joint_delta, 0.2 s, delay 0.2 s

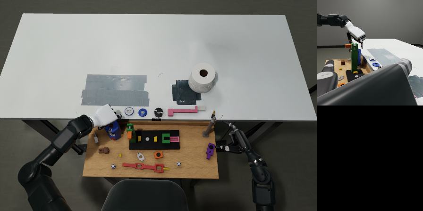R joints -9 -42 -6 -5 11 -5 21, 423 -280 197, 30 95 2, 95 -31 7, 97, tips -13 46 193, -3 161 188, -19 101 133, -40 110 125, -61 122 120. L joints -53 51 -46 3 37 -15 -31, 488 206 86, -19 -19 -96, 64 -77 2, 88, tips 61 62 155, 54 179 155, 50 112 118, 72 114 107, 94 120 97. Camera 77 -37 1145, 44 2 -90, 5 -100 0

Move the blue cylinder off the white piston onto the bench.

L493506456504501517526498t500500500
